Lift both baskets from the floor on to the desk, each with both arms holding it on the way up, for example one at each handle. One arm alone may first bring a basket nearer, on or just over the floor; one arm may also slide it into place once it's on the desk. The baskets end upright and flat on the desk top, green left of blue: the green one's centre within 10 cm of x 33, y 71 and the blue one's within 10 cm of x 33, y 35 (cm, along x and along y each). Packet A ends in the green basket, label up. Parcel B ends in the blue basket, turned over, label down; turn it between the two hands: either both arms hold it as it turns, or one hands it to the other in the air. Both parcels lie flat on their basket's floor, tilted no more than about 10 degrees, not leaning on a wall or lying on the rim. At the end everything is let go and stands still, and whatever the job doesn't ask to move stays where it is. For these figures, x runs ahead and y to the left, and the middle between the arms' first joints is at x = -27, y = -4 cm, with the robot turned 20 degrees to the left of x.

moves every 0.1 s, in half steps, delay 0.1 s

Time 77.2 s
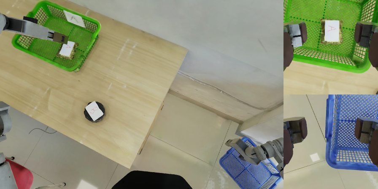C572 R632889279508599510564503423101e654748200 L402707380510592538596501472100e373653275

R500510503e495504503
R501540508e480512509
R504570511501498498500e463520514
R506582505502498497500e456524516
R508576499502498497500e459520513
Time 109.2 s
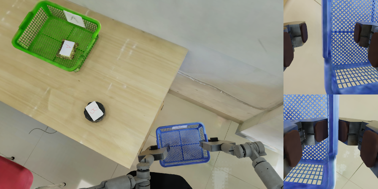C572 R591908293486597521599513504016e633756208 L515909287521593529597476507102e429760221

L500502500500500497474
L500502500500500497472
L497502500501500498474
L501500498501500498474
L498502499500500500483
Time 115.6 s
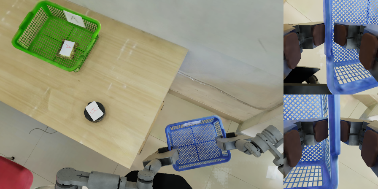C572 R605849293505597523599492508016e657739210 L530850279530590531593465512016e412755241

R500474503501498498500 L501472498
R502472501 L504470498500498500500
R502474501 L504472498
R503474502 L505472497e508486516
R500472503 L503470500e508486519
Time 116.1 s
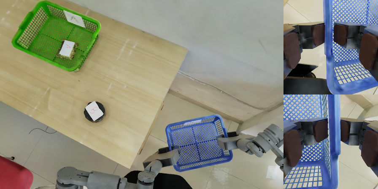C572 R606842293506597523599492509016e658737212 L530844279530590531593465514016e413753243

R500472503 L502470501
R502476501 L503474500499500502500
R502476501 L503474500
R500476503 L503470500
R501474506501498498500 L502470501499498502500
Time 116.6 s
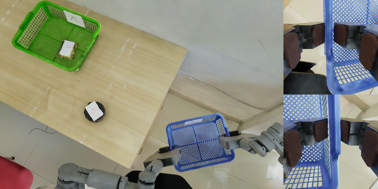C572 R606836293506597524599492509016e659735213 L530836279529590531593466514016e415751246

R502474504 L502470501
R500474503 L504470501
R500474503 L503470500500500503500
R500474503 L502470501e516480518
R502476504 L504472501e511482519
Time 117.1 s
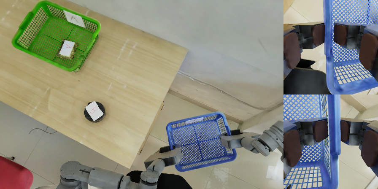C572 R606829294507597524599491510016e660733215 L530829279527591531593468515016e419748248

R500476503 L500472503500498500500
R500474503 L502470501
R499472504 L503470500499498502500
R499474504 L502470501
R500474503 L503470502
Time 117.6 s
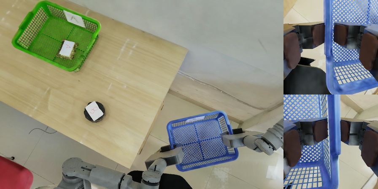C572 R606822294507597524599491510016e660730217 L530821279525592531594469516016e422744252

R500474503500498500500 L502472501500500503500
R502474504 L503470500e518474519
R502476504 L504470501e511474522
R500476503 L501472506
R500474503 L502472504499500502500
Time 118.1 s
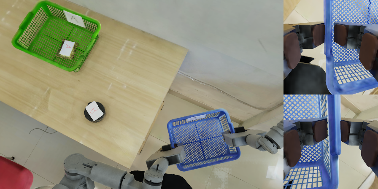C572 R607815295506597524599491510016e661728219 L531814279524592530594470516016e426739255

R500474503500500503500 L502470504
R502474501e497504500 L502470504
R502474501e493506502 L502472504500500503500e514470521
R499476502 L502470504e514464524
R500476500 L502468507
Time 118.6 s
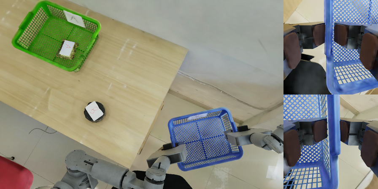C572 R607809295505597524599492510016e661728220 L531806280522593530595472517016e429733259

R500476503500500503500 L502474504500500503500
R502476501 L502474504
R501476498500502503500e495504503 L504472508499504502500e504468521
R501476498500504503500e492508504 L503472510e500462526
R499476502 L500470513502502501500
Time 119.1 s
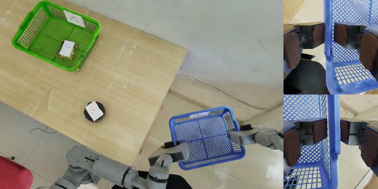C572 R608802295504597524600494508016e661726220 L531799282521593529595474515016e431726262

R500476500500502503500 L501470508500502503500
R501474498499502504500 L503470510
R503474500 L503470510502504501500e504460521
R502478501500502503500e492506504 L502476507e500456523
R500478500e490510503 L501474511500504503500
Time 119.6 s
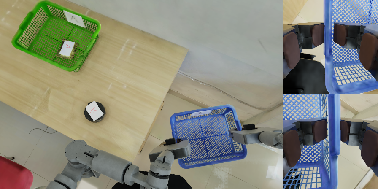C572 R608796295502597524600497506016e661726221 L532793283521594529596475513016e433719266

R498478496499504504500 L501472511
R501476498499504504500 L501472511500504503500
R503476500499504504500 L503472510e501456518
R503476500 L503472510499504502500e498450522
R503474500502502504500e494506501 L503470512
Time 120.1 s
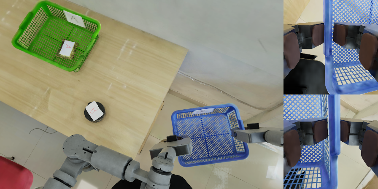C572 R609790294499597523600500503016e660726222 L532785286519594527597478509016e434709270

R501474498501504506500e492510501 L502470514502504501500
R500478497 L503474510
R501478498500502503500 L503474510500504503500e502452514
R501476498500504503500 L503474510e500444516
R501476498499504504500 L500470516500504503500
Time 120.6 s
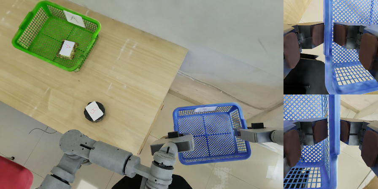C572 R610785293497597523600503499016e660726223 L533779288519595527598479506016e434701272

R501476498501502506500 L500472513
R503476500502502504500e491506505 L501472511500504503500
R504476498500504503500e487508510 L503472510e499452507
R498474499499504504500 L501472511500504503500e497446510
R500478500 L500472516
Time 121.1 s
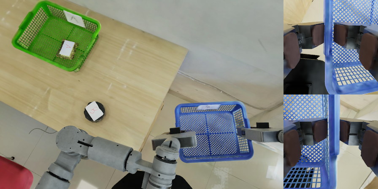C572 R610778293494597523600508496016e659725224 L533771291517595526598482502016e435690274

R502476501501502506500 L500472513500502500500
R500476500501504506500 L503472510500504500500
R500476500e490504510 L501472511e496454505
R500476500502502504500e487504510 L500472513500502503500e495448503
R496476502502502507500 L498470516500504503500
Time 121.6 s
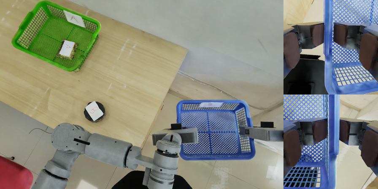C572 R610771293490597524599512494016e658724226 L533764294517595525599483500016e434681275

R498476499501502506500 L499472514
R500476500499502504500 L501474511502504501500
R500478500499504504500 L500474510e496460499
R499478502501504506500 L500474510500504500500e492456501
R497476500502502507500e491504508 L498472516
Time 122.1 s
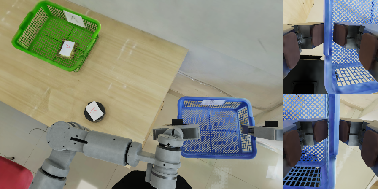C572 R610766292486596524598516491016e658723227 L533758296517596524599483496016e434674275

R497476500e487504510 L497474513500502500500
R495476503501502506500 L497472513500504500500
R495476503502502507500 L497472513e495462496
R496478502502502507500 L498474512500504500500e495458496
R497478500501502506500 L498470516
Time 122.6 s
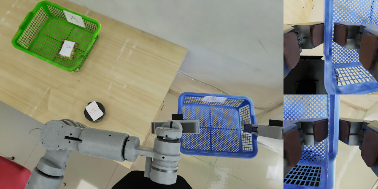C572 R609760293481595526597522489016e657722229 L533751299518596523598484493016e433667275

R499478502501502506500 L497474513502502501500
R498478503501502506500 L498476512500504500500
R496478502501502506500e490500510 L497474513
R495476503502500507500e490502510 L498474512500502500500e494466495
R493476505502500507500 L497474510500504500500e493462492
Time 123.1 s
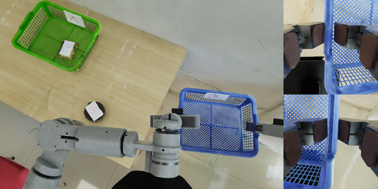C572 R608754293476593527595528488016e657721231 L532744302518596523598484490016e432661274

R495478503502502507500 L495470516
R495478503502502507500 L496472515500502500500
R496478502502502507500 L497474513500504500500
R496478502502502507500 L497476513
R493478502501502506500 L496476512501502498500e492472494
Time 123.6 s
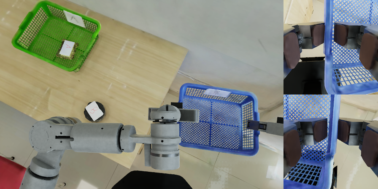C572 R607748294471591529593534486016e656720232 L531738305519596522598483487016e430655273

R493478502501502506500 L496474512501504498500e491470493
R493476505502502507500 L492472517
R493478505502502507500 L496474515500502500500
R492478504502500507500 L494476513500504500500
R493478502502500507500 L494476513
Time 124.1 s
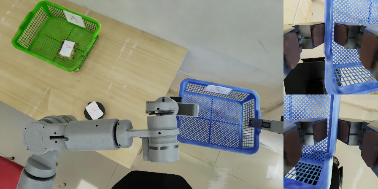C572 R605742295466589531591540485016e656719233 L530731309520595522597483483016e429650271

R493478502502502507500 L496474512500504500500e497476490
R495482503 L497480510e497476490
R489484504502502504500 L490482515502502501500
R483482505502502504500 L486484517502504501500
R482482506501502506500 L484482518
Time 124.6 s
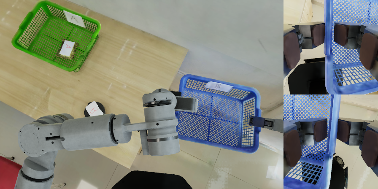C572 R603738295463587532589543484016e656718234 L528727311521595522597484480016e429647270

R482480506502502507500 L484482518500504500500
R481482505503504505500 L485482519
R481482505502504504500 L485484519500504500500
R485484506502502504500 L486486514e490482497
R482486506 L483490515500502500500e487482497
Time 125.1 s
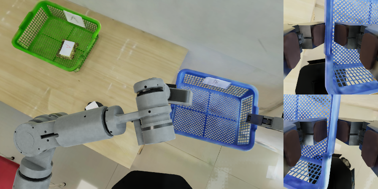C572 R598733297460585535586548482016e654717236 L524722315521596521596484477016e426645271

R478488505502502504500 L479492519502504501500
R475488506 L479494519
R475490506502504504500 L478494518500504500500
R474490507 L478494518
R474490507503502502500 L478494518502504501500
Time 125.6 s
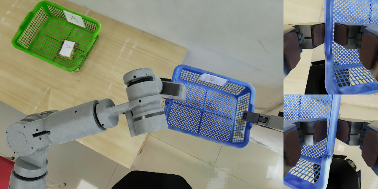C572 R592730299458583537584551480016e651717238 L519720320521595521595484473016e423644271

R475490506502502504500 L478494518
R481492505 L483496515
R481492505502502501500 L483498515500502500500
R477492507502504501500 L479496517502504501500
R474492507502504501500 L476496517500504503500e488492498
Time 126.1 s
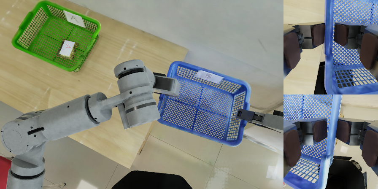C572 R586728300457581539582553478016e648716240 L514719324521595521594486470016e419644272

R474490507503502502500 L478498518499504502500
R475490506503502502500 L477496520500504500500
R475492506500502503500 L478496518
R474492507500502503500 L478498518502502501500
R475490506503502502500 L479498517502504501500
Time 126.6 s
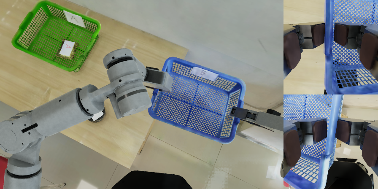C572 R579725302456580542579556476016e644716243 L508718329521596521593487466016e416643273

R475492506503502502500 L478498515
R474494507502502501500 L476498517502502501500
R474492507500502503500 L476498517502504501500
R474492507500502503500 L478498518
R475492509502504501500 L478498518499502502500
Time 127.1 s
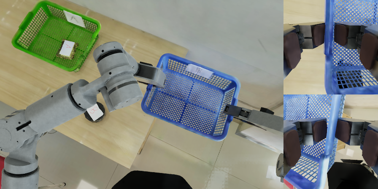C572 R573724304456578544577558475016e639716246 L502717334521596521592488463016e413644274

R474492507 L476498517499502502500
R471490508502502501500 L478498518502502501500
R474492507 L479498517502504501500
R475494509502500501500 L478500515
R474494510 L478500515
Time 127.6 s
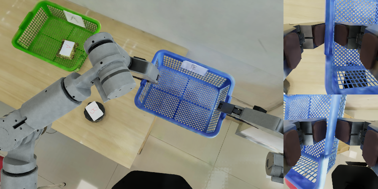C572 R566722306455576547576560474016e631717249 L496717338521596520591489461016e411644274

R474494510499500502500 L476500517
R473494509499502502500 L476502517502502501500
R473494509 L476502517
R473494512500500500500 L475500519
R473494512502500501500 L476500517500502500500
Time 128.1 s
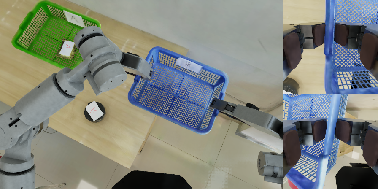C572 R561721309455575548574562473016e625717250 L491717342520596521591489460016e408645275

R475496509 L478500515
R477498510 L478502515
R476498511 L478504515502500501500
R474498513500500500500 L475504516
R473498512 L475504516
